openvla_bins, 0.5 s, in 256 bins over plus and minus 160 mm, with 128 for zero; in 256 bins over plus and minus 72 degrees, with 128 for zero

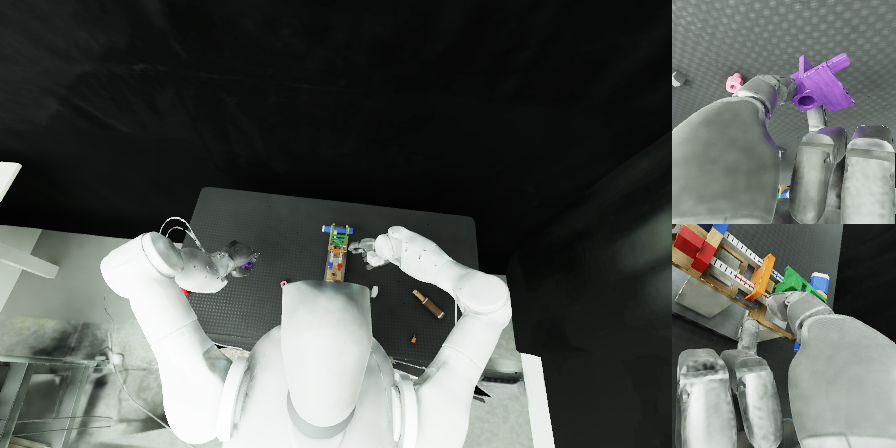R 59 94 1175, -90 13 41, -42 -47 -78, 18, tips -41 -83 194, -37 -105 192, -21 -77 97, -3 -80 91, 17 -87 79. L -308 149 1178, -1 42 91, 26 -88 41, 17, tips -42 88 192, -41 112 193, -20 80 100, 0 82 92, 19 85 84. Camera 1242, 2 -43 -90

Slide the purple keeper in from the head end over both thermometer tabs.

126 131 120 119 121 136 55 128 128 128 128 128 128 128 128 128 128 128 128 128 128 128 216 130 102 128 149 172 0 128 128 128 128 128 128 128 128 128 128 128 128 128 128 128
